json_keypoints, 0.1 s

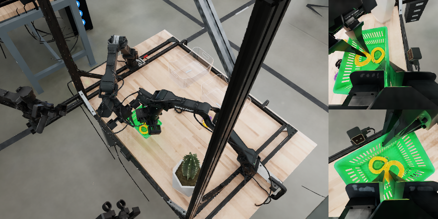R -227 16 125, -23 28 -93, 48 87 14, 8. L -291 53 129, 18 -63 -75, -98 -2 -22, 4. Camera -596 -547 1223, 37 43 -83, 76 -65 0
{"right": {"points": [-199.5, -17.2, 237.1, -233.4, 3.7, 123.1, -219.9, 28.0, 127.0]}, "left": {"points": [-313.2, 128.6, 219.0, -303.3, 52.4, 126.1, -279.5, 52.8, 131.4]}}

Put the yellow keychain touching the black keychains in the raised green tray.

{"right": {"points": [-199.4, -17.2, 227.5, -231.5, 7.3, 114.1, -221.9, 24.7, 116.9]}, "left": {"points": [-313.2, 128.6, 219.1, -301.2, 52.4, 126.6, -281.7, 52.8, 131.0]}}
